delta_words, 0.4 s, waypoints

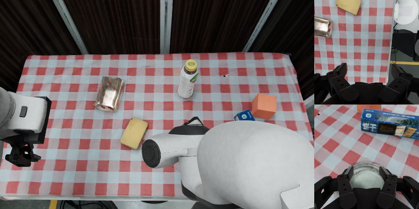R 161 819 220, 56 76 32, 51 -1 -86, 51. L -302 574 151, 0 100 -1, 0 -1 -100, 85. Camera 886, -1 92 39, 100 1 0

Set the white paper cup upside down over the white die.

R left 2 down 2 away 1 tipaway 0 close 1 L right 0
